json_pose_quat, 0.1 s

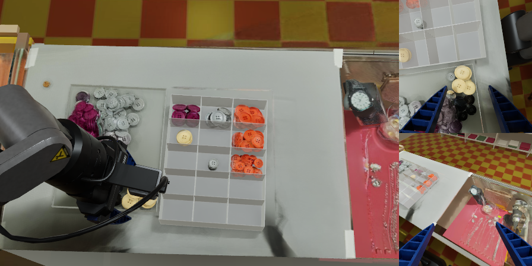R 239 -410 223, 73 32 -61, 39 -92 -1, 102. L 338 126 51, -8 -33 -94, -97 25 0, 69. Camera 126 19 888, 35 -2 -93, -6 -100 0
{"right": {"position": [0.239, -0.410, 0.223], "rotation": [0.092, -0.879, -0.178, -0.433], "gripper": 0.102}, "left": {"position": [0.338, 0.126, 0.051], "rotation": [0.137, 0.604, -0.778, 0.107], "gripper": 0.069}}

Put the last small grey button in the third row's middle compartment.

{"left": {"position": [0.336, 0.125, 0.038], "rotation": [0.138, 0.602, -0.779, 0.105], "gripper": 0.070}}
